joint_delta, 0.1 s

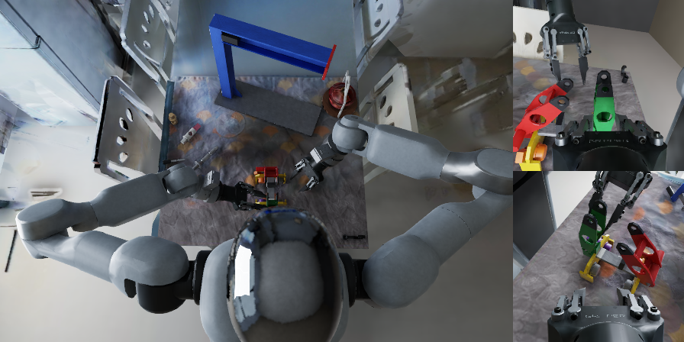R joints 18 39 -81 108 27 -11 -56, 309 -90 103, -25 44 -86, 87 50 0, 49. L joints 29 -21 51 -118 -44 7 33, 246 8 116, -6 -86 -50, -99 -1 14, 34. Camera -8 28 1217, 31 1 -95, 2 -100 -1

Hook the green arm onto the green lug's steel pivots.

R500500500500500500500501 L487481494535460520542466
